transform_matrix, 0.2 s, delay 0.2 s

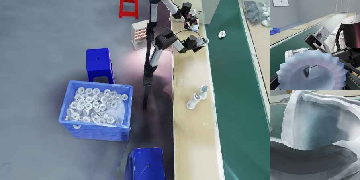R 430 9 139, 80 51 -31, 44 -86 -26, 54. L 353 85 238, 40 -91 -1, -91 -40 1, 69. Camera -53 -1111 1389, -3 46 -89, 100 7 0
right matrix: 0.401 0.445 0.801 0.430 -0.069 -0.857 0.510 0.009 0.913 -0.260 -0.313 0.139; gripper: 0.054
left matrix: 0.012 -0.915 0.403 0.353 -0.004 -0.403 -0.915 0.085 1.000 0.009 -0.009 0.238; gripper: 0.069

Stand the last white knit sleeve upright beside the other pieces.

right matrix: 0.622 0.053 0.781 0.418 -0.626 -0.566 0.536 -0.022 0.471 -0.822 -0.319 0.225; gripper: 0.013
left matrix: 0.011 -0.916 0.401 0.357 -0.004 -0.401 -0.916 0.075 1.000 0.008 -0.008 0.238; gripper: 0.028
